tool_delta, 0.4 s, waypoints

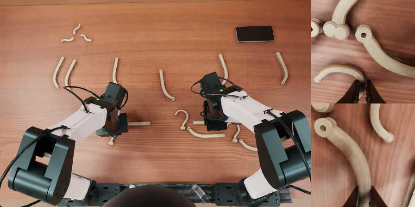R 170 915 232, 0 100 -1, 6 -1 -100, 11. L -166 914 204, 1 100 0, 99 0 10, 8. Camera 930, -3 95 31, 100 3 0

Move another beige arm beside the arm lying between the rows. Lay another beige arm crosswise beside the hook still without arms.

R500500500500500500528 L500500500500500501532
